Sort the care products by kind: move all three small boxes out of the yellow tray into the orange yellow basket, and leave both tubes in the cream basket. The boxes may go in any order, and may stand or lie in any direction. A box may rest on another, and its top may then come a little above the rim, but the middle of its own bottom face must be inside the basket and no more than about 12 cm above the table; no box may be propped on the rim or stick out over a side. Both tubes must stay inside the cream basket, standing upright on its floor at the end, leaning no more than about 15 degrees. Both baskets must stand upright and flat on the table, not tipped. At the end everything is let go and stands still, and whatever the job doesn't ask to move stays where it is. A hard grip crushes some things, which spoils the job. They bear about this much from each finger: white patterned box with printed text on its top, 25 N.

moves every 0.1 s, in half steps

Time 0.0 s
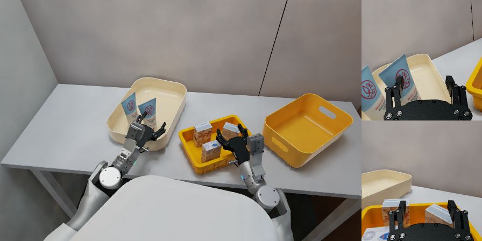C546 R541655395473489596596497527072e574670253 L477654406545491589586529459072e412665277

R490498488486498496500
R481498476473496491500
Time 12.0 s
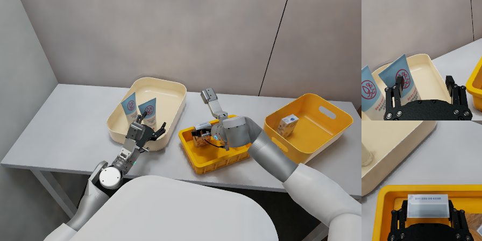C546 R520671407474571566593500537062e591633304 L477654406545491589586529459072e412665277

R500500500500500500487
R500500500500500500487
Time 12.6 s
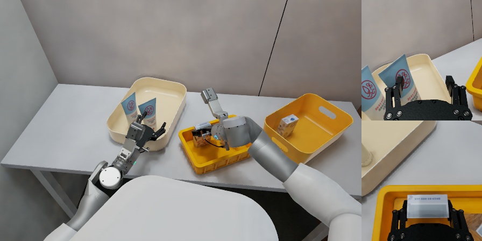C546 R520671406474571565593500537060e592632304 L477654406545491589586529459072e412665277

R500432500
R502382506
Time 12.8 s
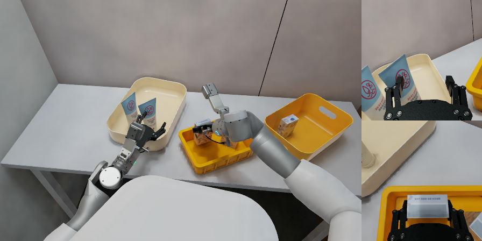C546 R521663406474572564593500537060e592630305 L477654406545491589586529459072e412665277

R504360505504496501500
R534358503504496501500e529428508
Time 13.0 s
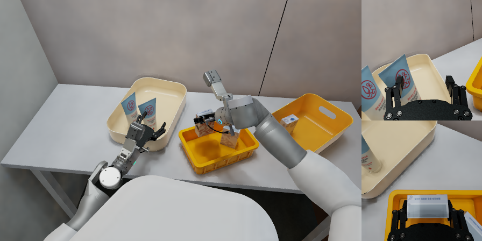C546 R521650405472572564592501539060e593625307 L477654406545491589586529459072e412665277

R567372502504498501500e550418492
R613412504504498499500
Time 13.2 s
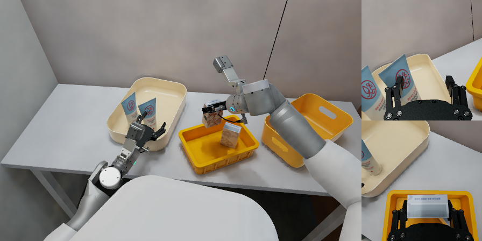C546 R527641406472571564592501539060e596618306 L477654406545491589586529459072e412665277

R628448498
R646480495502500499500
